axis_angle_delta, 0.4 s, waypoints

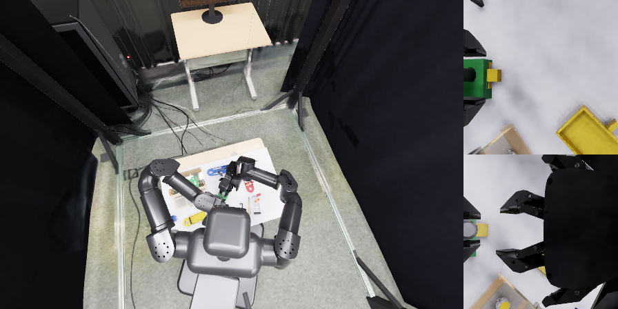R 282 44 100, -61 22 -76, 34 94 0, 21. L 231 65 98, 20 -7 -98, 35 94 1, 46. Camera 66 -6 1294, 38 2 -92, 8 -100 2

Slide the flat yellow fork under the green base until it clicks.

right rotation: -0.46 -0.62 0.64 0.1; gripper: 0.0
left position: -4.2 5.8 -0.1; rotation: -0.02 0.04 -1.00 13.3; gripper: 7.5
